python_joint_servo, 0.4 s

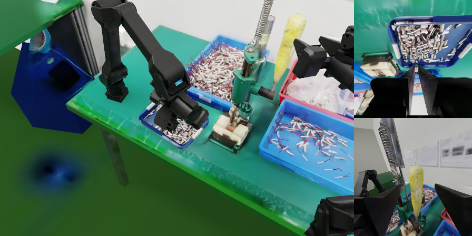R joints -34 46 52 -9 -17 9, 177 -147 393, 46 89 -4, 87 -46 -17, 73. L joints -25 102 71 -64 -26 80, 37 98 90, 44 2 -90, -3 100 1, 5. Camera -417 -260 752, 49 42 -76, 65 -76 0
right.servo_j([-0.597, 0.800, 0.915, -0.160, -0.290, 0.149])
right.gripper.move(0.073)
left.servo_j([-0.438, 1.772, 1.239, -1.123, -0.445, 1.401])
left.gripper.move(0.005)

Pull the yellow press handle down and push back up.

left.servo_j([-0.314, 2.174, 1.801, -1.256, -0.442, 1.451])
left.gripper.move(0.000)
